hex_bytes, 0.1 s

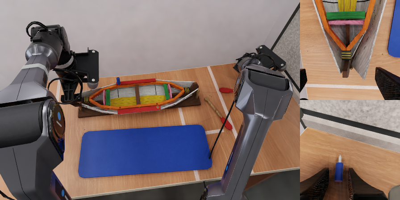R 445 635 541, 65 67 34, 47 -1 -88, 27. L -228 530 403, -2 99 12, 12 12 -99, 99. Camera 646, 0 83 56, 100 0 0

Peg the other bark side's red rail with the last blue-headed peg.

805801806809802803FFF800800800800800800009
